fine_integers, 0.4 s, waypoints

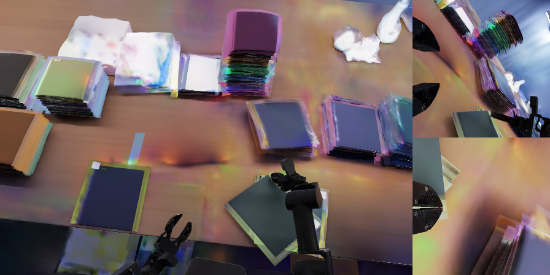R 593 -293 42, 49 31 -81, 54 -84 1, 0. L 303 125 162, 88 -43 -19, -46 -75 -47, 46. Camera 78 34 1343, 47 3 -88, 10 -100 2
59304,-29317,4209,-27282,-8022,-8796,0,30342,12488,16218,-21266,11036,-19816,4640

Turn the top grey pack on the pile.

58366,-25148,4184,-26805,-9030,-8585,0,28423,10998,15225,-19446,12513,-20375,4521
